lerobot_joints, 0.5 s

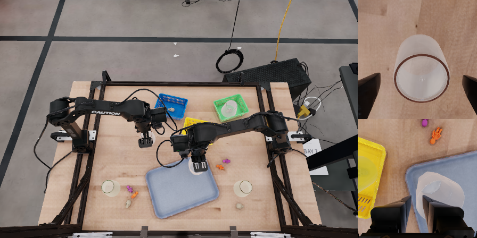R joints 6 119 96 -67 -5 0, -57 -67 86, -7 1 -100, -99 -12 7, 18. L joints 10 98 69 -60 0 1, 50 164 83, 0 -1 -100, -99 -16 0, 79. Camera -302 16 1030, 41 0 -91, 0 -100 1
{"right_j1.pos": 6.2, "right_j2.pos": 118.8, "right_j3.pos": 96.4, "right_j4.pos": -67.1, "right_j5.pos": -4.9, "right_j6.pos": -0.4, "right_grip.pos": 22, "left_j1.pos": 10.2, "left_j2.pos": 97.8, "left_j3.pos": 68.6, "left_j4.pos": -60.0, "left_j5.pos": 0.1, "left_j6.pos": 0.7, "left_grip.pos": 99}

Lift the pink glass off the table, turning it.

{"right_j1.pos": 6.2, "right_j2.pos": 115.5, "right_j3.pos": 96.3, "right_j4.pos": -67.5, "right_j5.pos": -4.8, "right_j6.pos": 0.0, "right_grip.pos": 23, "left_j1.pos": 10.2, "left_j2.pos": 99.5, "left_j3.pos": 65.4, "left_j4.pos": -55.2, "left_j5.pos": 0.2, "left_j6.pos": 0.7, "left_grip.pos": 49}
